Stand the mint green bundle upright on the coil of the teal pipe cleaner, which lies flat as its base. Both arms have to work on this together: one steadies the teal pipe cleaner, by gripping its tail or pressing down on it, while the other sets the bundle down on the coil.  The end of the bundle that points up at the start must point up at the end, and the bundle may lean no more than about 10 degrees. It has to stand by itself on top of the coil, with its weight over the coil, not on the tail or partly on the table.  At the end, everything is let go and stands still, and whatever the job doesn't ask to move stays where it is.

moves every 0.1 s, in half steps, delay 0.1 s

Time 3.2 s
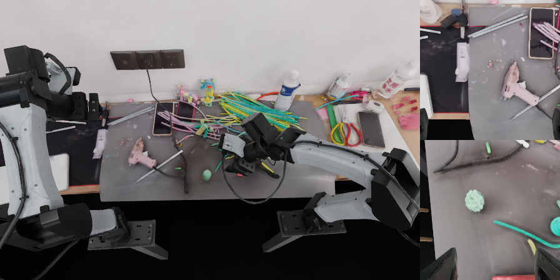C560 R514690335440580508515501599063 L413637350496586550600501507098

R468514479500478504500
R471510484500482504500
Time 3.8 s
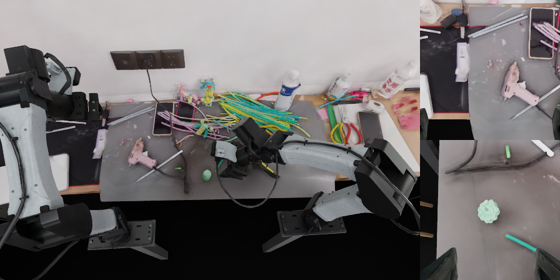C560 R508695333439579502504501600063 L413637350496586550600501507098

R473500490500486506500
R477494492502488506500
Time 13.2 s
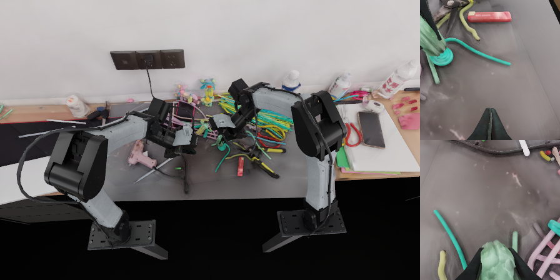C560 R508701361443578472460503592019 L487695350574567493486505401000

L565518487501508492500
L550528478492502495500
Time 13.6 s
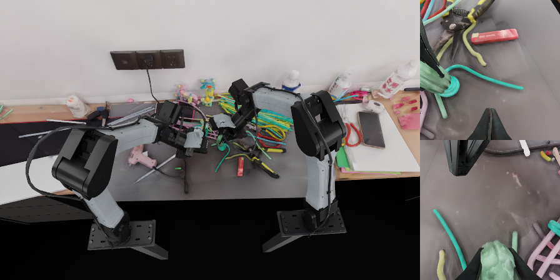C560 R508701361443577472459503591019 L497697350577564494481513403000

L521522484490498501500
L521520486492498499500
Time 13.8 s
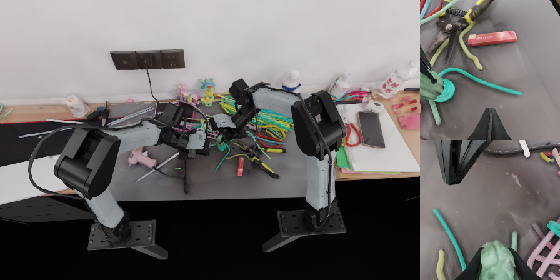C560 R508701362443577472459502591019 L499698349576564493481512403000

L517520485492500501500
L515520485492500501500
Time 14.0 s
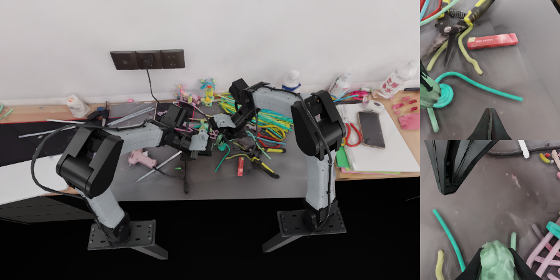C560 R508701362442577472458502591019 L500699349577564493482512402000

L517518487
L517516487
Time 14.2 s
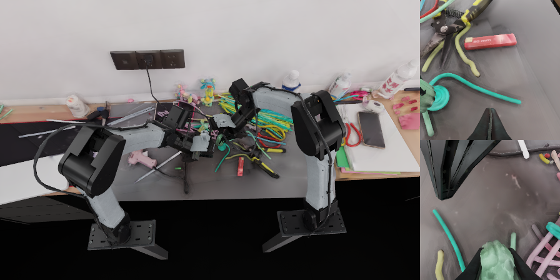C560 R508701362442577472458502591019 L502700348576564493481511402000

L513516487
L507514489494500500500
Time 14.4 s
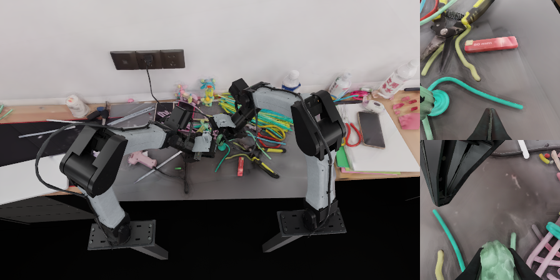C560 R508701362442577472458502591019 L503701348576564493481511402000

L503512490
L503510490
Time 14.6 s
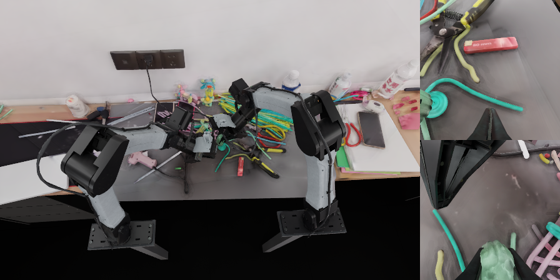C560 R508701362442577472458502591019 L503701348577564493482511402000

L503508490
L503508490
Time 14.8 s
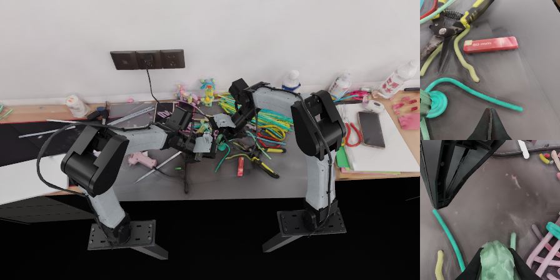C560 R508701362442577472458502591019 L503701348577564493482511402000

L501506490
L502502494
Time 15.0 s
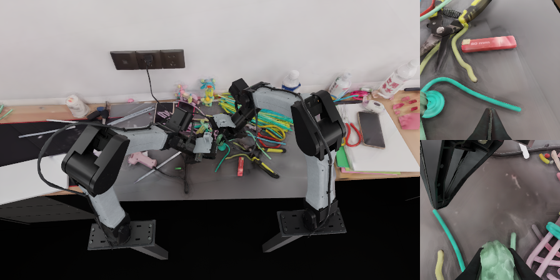C560 R508701362442577472458502591019 L503702347576564492482510402000

L502500496
L502498496
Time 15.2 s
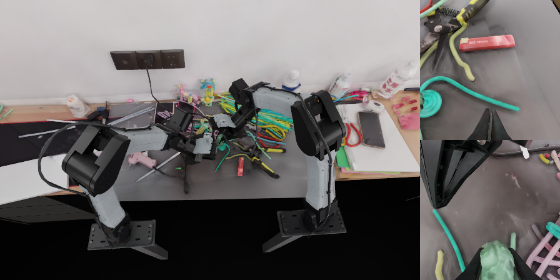C560 R508701362442577472458502591019 L503702347576564492482509402000

hold
hold
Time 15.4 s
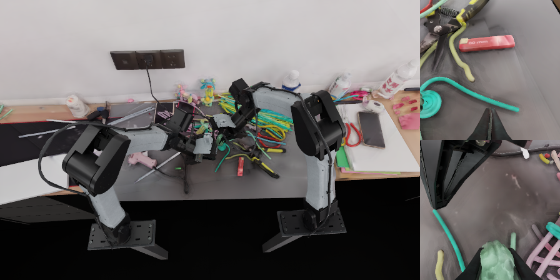C560 R508701362442577472458502591019 L503703347576564492482509402000

hold
hold
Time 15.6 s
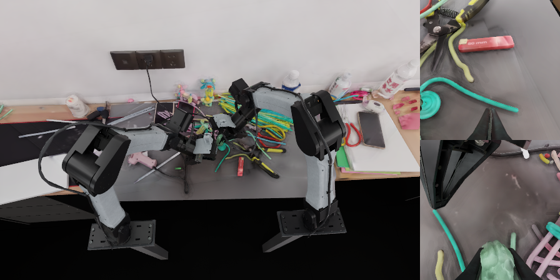C560 R508701362442577472458502591019 L504702347576564492482509402000

hold
R502502500 L518500503506500496500
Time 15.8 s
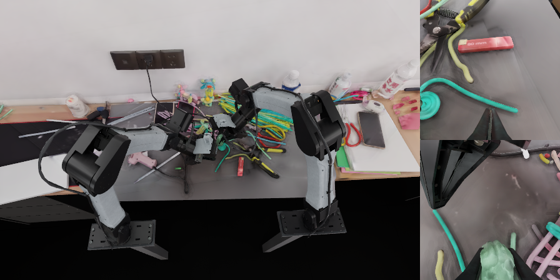C560 R508701362442577472458502591019 L504702346577564491482509402000

R504504500 L538500505513500491500
R504508500 L546506504513498491500
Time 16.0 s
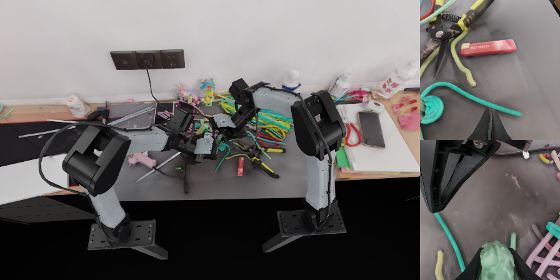C560 R508701362442577472458502591019 L506702347578562493481513403000

R506510502 L540518501510496495500
R506512500 L518532501502494502500
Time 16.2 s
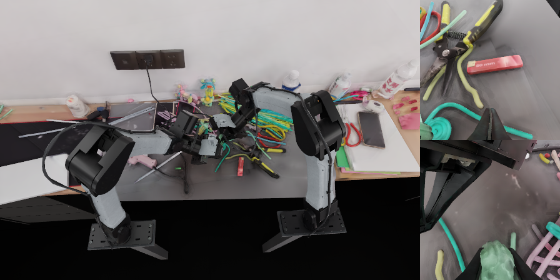C560 R508701362442577472458502591019 L511701347581558495480520404000

R508512501 L502540500493494509500
R508512499 L492544501491494511500
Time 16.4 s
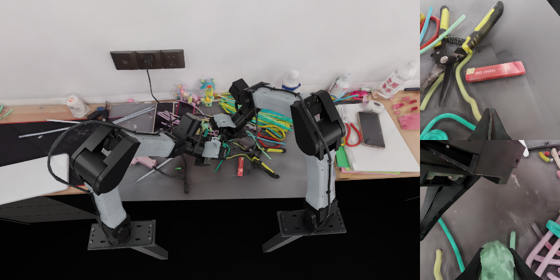C560 R508701362442577472459502591019 L513703346582557495480520404000

R508514497 L492542501491494511500
R508514497 L494530504495496510500
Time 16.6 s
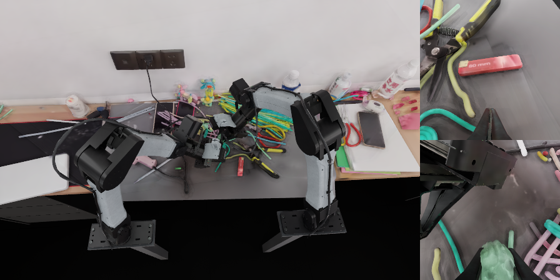C560 R508701363442577473459501591019 L512706346581559494481516403000

R508516495 L494526504497496508500
R509518493 L494524504497496508500
